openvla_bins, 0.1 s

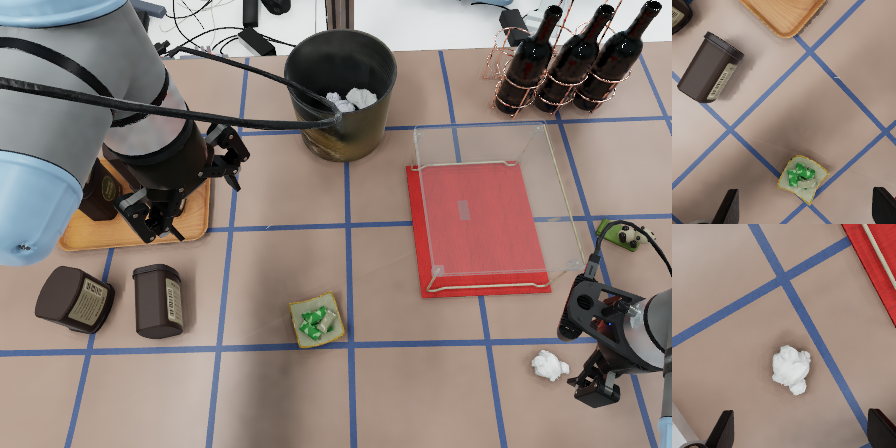R 366 196 640, 4 42 91, 49 -80 35, 88. L -159 -17 531, 4 42 91, 69 -67 28, 87. Camera 804, -4 -42 -91

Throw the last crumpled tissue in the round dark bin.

128 130 132 128 130 131 255 128 128 128 128 128 128 255
